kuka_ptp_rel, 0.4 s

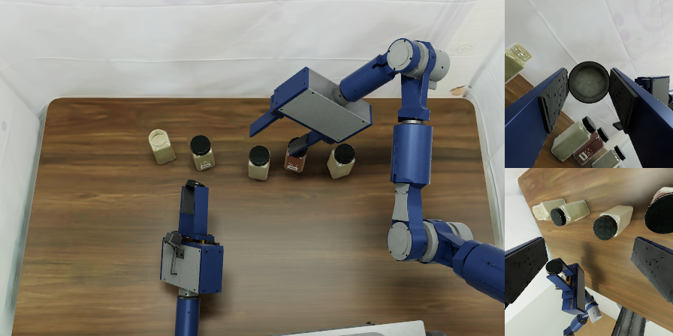R joints -57 109 104 -79 16 113 19, 460 -47 177, -7 62 -78, -26 -77 -59, 86. L joints -50 -113 124 -85 6 -50 -21, 375 112 152, 95 -15 28, -32 -55 77, 40. Camera 64 37 1205, 32 -3 -95, -10 -99 0

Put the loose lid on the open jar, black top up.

R: PTP_REL {A1 -0.37, A2 1.99, A3 -4.81, A4 13.08, A5 10.92, A6 -6.74, A7 7.53}
L: GRIP(0.0)
